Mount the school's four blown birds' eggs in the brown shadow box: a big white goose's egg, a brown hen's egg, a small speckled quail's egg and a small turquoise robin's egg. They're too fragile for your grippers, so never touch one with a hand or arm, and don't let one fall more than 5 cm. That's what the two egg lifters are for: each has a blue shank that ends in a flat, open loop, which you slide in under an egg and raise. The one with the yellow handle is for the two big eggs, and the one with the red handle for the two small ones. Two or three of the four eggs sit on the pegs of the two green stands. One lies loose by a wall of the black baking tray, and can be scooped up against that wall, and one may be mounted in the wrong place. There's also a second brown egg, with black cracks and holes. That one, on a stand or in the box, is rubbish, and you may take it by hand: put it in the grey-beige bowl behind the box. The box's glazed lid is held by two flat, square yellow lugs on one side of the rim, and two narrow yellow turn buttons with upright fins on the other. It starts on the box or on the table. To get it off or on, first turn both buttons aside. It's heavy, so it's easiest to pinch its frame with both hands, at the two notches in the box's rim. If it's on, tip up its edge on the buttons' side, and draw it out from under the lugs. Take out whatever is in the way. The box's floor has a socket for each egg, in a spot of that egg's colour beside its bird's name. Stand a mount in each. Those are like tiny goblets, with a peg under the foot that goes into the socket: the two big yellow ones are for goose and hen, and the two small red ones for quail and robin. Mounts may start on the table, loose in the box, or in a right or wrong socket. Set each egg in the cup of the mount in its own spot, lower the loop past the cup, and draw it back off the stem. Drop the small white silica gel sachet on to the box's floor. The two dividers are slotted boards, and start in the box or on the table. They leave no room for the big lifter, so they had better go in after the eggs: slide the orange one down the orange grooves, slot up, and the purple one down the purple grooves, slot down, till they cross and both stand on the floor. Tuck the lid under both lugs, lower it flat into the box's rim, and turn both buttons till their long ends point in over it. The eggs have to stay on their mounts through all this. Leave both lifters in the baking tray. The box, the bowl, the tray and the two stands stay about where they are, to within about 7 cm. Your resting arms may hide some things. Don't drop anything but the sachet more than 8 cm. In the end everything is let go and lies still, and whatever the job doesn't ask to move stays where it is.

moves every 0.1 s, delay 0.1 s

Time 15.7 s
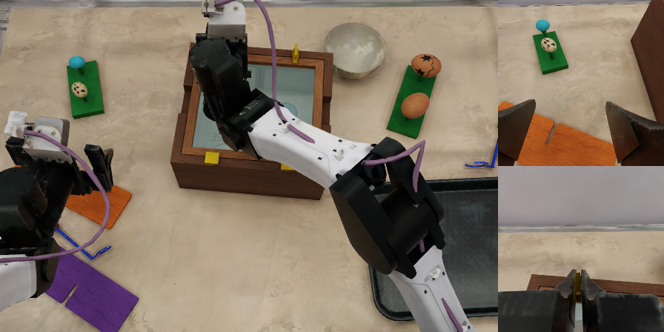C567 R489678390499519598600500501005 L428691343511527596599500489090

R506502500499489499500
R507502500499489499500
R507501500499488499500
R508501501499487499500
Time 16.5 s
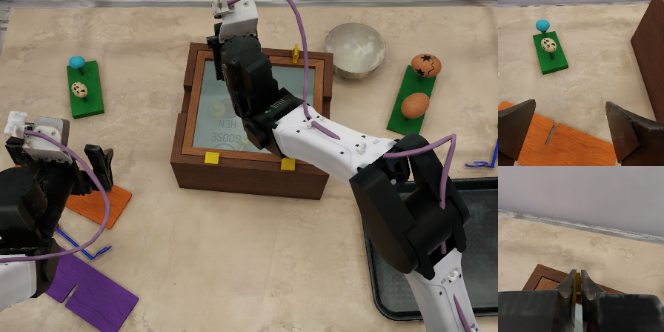C567 R489678390473520594596500527005 L428691343511527596599500489090

R508500504501482499500
R508499504501481500500
R507498505502480500500
R507498505502480500500
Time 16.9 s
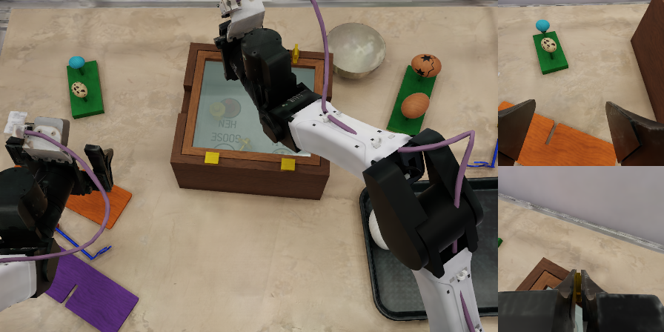C567 R488678390456521587589500545005 L428691343511527596599500489090

R507497506503480500500
R506496506503480501500
R506496506503479501500
R504495507503479501500
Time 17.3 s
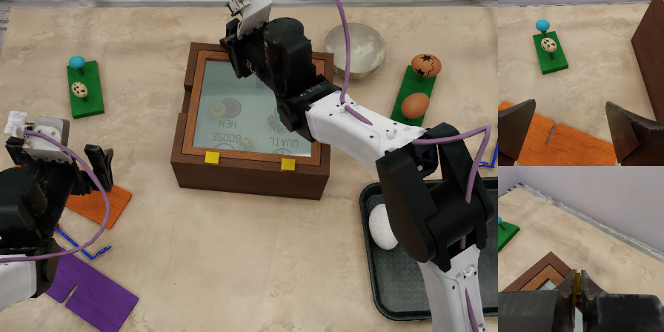C567 R488678390439521576578501563005 L428691343511527596599500489090

R502495507503479500500
R501494507504479500500
R501494507504480501500
R500494507505480501500
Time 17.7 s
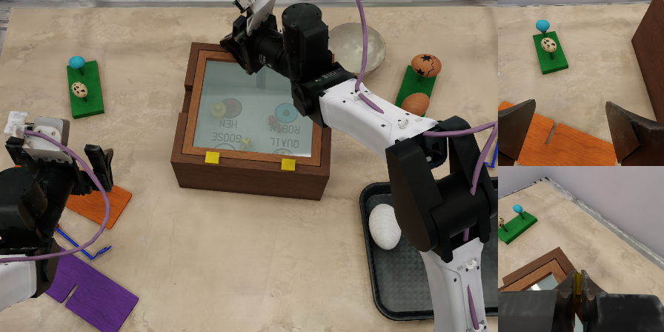C567 R488678389424522561563501578005 L428691343511527596599500489090

R500494506505481501500
R500494506505482501500
R499494506505483501500
R499494506505484502500
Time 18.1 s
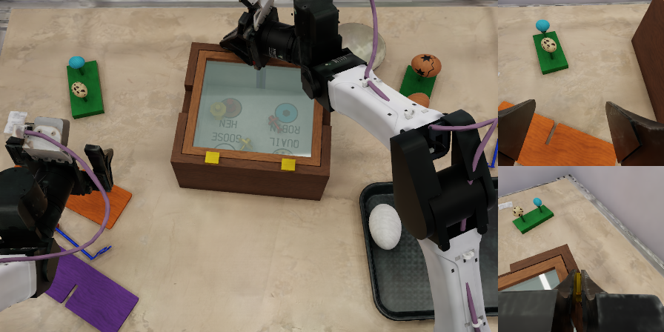C567 R487678389413522545546501589005 L428691343511527596599500489090

R499494505505485502500
R498494505505486502500
R498494505505487501500
R498494504505488501500
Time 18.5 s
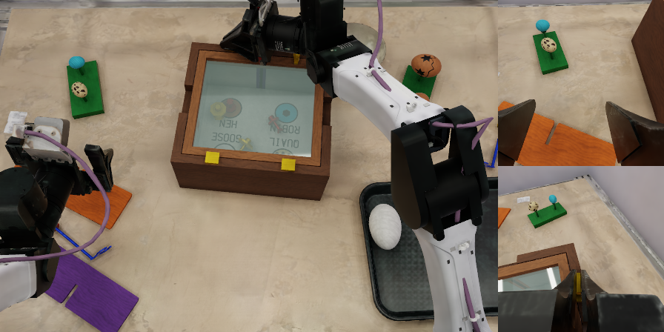C567 R487678388407521531532502595005 L428691343511527596599500489090

R498494504506489501500
R498494503506490501500
R498495503506490501500
R498495503506491501500
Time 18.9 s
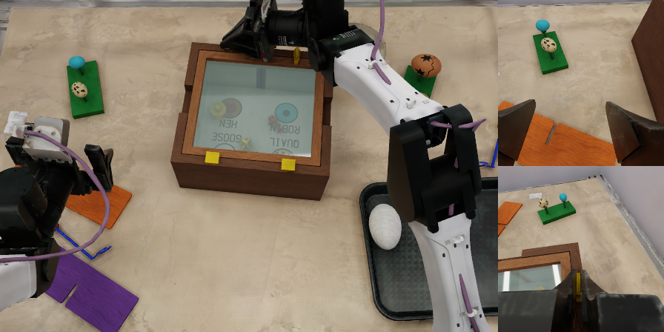C567 R487678388405521521522503598005 L428691343511527596599500489090

R498495504506491502500
R498495504506492502500
R498497501505493502500
R499498499504494501500
